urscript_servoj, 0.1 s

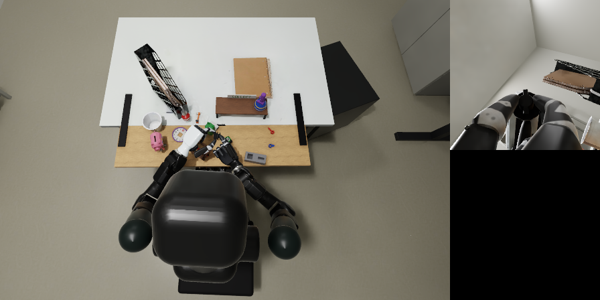R joints -19 -17 47 -7 87 -8 -13, 427 -6 168, 61 53 58, 56 23 -80, 15, tips 6 56 210, 13 87 202, -3 55 138, -25 64 135, -47 75 136. L joints -20 17 -24 -10 42 -5 2, 422 14 165, 17 -98 -12, 80 6 60, 25, tips 8 53 191, 17 131 185, 25 88 133, 47 96 126, 69 107 120. Camera 31 -35 1120, 32 0 -95, 4 -100 1
servoj([-0.3330, -0.2943, 0.8229, -0.1252, 1.5144, -0.1460, -0.2350]) # right
rq_move(216) # right
set_thumb([0.006, 0.056, 0.210]) # right
set_index([0.013, 0.087, 0.202]) # right
set_middle([-0.003, 0.055, 0.138]) # right
set_ring([-0.025, 0.064, 0.135]) # right
set_little([-0.047, 0.075, 0.136]) # right
servoj([-0.3475, 0.2980, -0.4244, -0.1781, 0.7410, -0.0857, 0.0282]) # left
rq_move(188) # left
set_thumb([0.008, 0.053, 0.191]) # left
set_index([0.017, 0.131, 0.185]) # left
set_middle([0.025, 0.088, 0.133]) # left
set_ring([0.047, 0.096, 0.126]) # left
set_little([0.069, 0.107, 0.120]) # left

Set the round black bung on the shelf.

servoj([-0.3333, -0.2931, 0.8237, -0.1245, 1.5141, -0.1451, -0.2343]) # right
rq_move(127) # right
set_thumb([0.007, 0.052, 0.210]) # right
set_index([0.013, 0.088, 0.202]) # right
servoj([-0.3469, 0.2975, -0.4247, -0.1749, 0.7424, -0.0890, 0.0309]) # left
rq_move(255) # left
